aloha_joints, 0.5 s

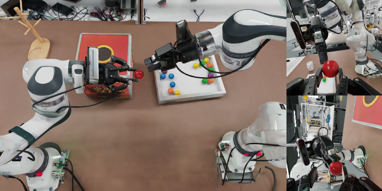R joints 77 -33 -26 -142 79 141 -18, 257 -37 503, -18 95 -26, 8 -24 -97, 53. L joints -8 -40 -40 -148 -117 122 120, 240 15 472, 1 -98 -19, -99 2 -17, 34. Camera -73 23 1027, 38 -5 -92, -9 -100 2
[-0.138, -0.701, -0.701, -2.583, -2.037, 2.128, 2.097, 0.41, 1.342, -0.567, -0.456, -2.473, 1.375, 2.459, -0.319, 0.62]

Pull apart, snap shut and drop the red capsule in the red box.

[-0.138, -0.701, -0.701, -2.583, -2.037, 2.128, 2.097, 0.00, 1.472, -0.621, -0.600, -2.683, 2.129, 2.361, -1.201, 0.61]
